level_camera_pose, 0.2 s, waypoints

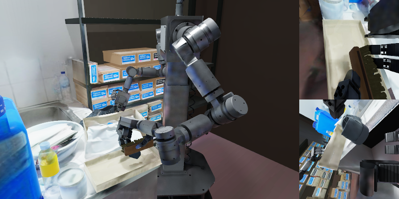R -244 537 1328, -17 0 -99, -14 -99 2, 113, tips -60 -33 151, -97 -161 147, -73 -182 144, -6 -90 64. L -77 488 751, -3 98 -20, -82 10 57, 36, tips -57 86 124, -64 134 124, -37 148 126, -11 105 32. Base. Camera 581, 0 34 94, 100 0 0
R439634582483500401486401502113t500500500i500500500m500500500r500500500 L481622438497598480418510557036t500500500i500500500m500500500r500500500 B500500500

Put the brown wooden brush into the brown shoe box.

Rt500499500 L480613445498598479418510557014
